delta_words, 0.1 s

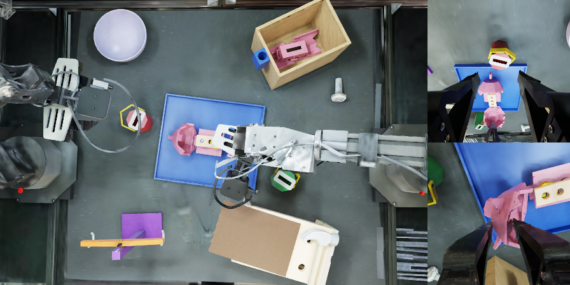R 54 755 45, 0 100 0, -94 0 35, 23. L -271 671 115, 26 96 -4, 15 0 99, 46. Camera 853, -3 100 7, 100 3 0

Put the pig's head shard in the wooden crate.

R right 7 up 64 away 17 ccw 3 tipleft 1 close 23 L right 0 tipaway 0 close 1
